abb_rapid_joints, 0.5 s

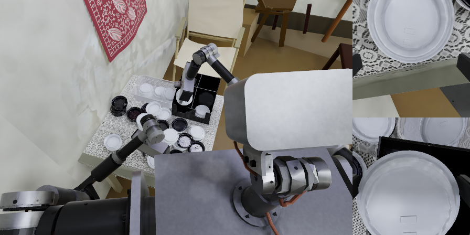R joints 161 -106 -127 -39 32 89 -42, 631 39 151, 24 17 -96, 96 -20 20, 78. L joints -103 -85 149 -118 -17 123 -32, 331 198 67, -4 4 -100, -57 -82 -1, 82. Camera -70 126 965, 57 -5 -82, -8 -100 0
T_ROB_R: MoveAbsJ [161.5,-105.7,-127.5,-39.0,31.7,88.7,-42.3], vmax, fine, tool0;
T_ROB_R: g_MoveTo 77.8;
T_ROB_L: MoveAbsJ [-102.6,-85.2,148.6,-118.4,-16.7,123.0,-31.6], vmax, fine, tool0;
T_ROB_L: g_MoveTo 81.7;

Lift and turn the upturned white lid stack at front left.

T_ROB_R: MoveAbsJ [158.6,-107.0,-124.9,-33.0,27.9,82.5,-45.8], vmax, fine, tool0;
T_ROB_R: g_MoveTo 73.4;
T_ROB_L: MoveAbsJ [-100.1,-86.2,147.2,-113.9,-13.1,118.6,-27.8], vmax, fine, tool0;
T_ROB_L: g_MoveTo 82.0;
